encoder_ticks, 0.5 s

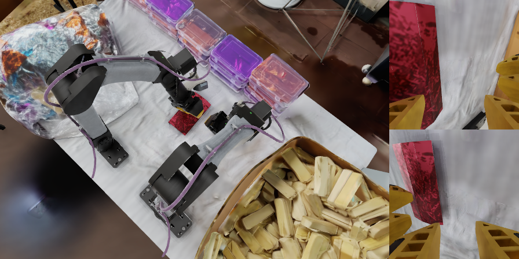R joints -1 103 71 -62 -29 -7, 306 -85 84, -5 49 -87, 8 -87 -49, 32. L joints -9 99 56 -36 40 -19, 296 5 77, 4 -66 -75, 9 -74 66, 56. Camera 98 -202 893, 19 19 -96, 71 -71 0
2034,3224,2855,1347,1713,1964,32,1947,3176,2680,1640,2507,1836,56

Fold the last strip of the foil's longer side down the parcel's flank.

2160,3213,2813,1446,1709,2107,33,2143,3113,2854,1258,2422,2086,68
